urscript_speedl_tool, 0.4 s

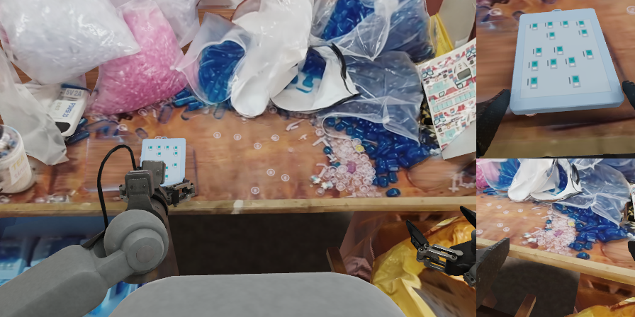R 336 693 421, -27 28 92, 96 -1 28, 100. L -152 832 583, -2 62 78, 100 0 3, 96. Camera 864, 1 79 61, 100 -1 0

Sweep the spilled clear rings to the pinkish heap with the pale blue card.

speedl(in_tool([0.000, 0.000, 0.000, 0.00, 0.00, 0.00]), a=5) # right
rq_move(0) # right
speedl(in_tool([-0.001, -0.140, -0.001, 0.00, 0.00, 0.00]), a=5) # left
rq_move(41) # left
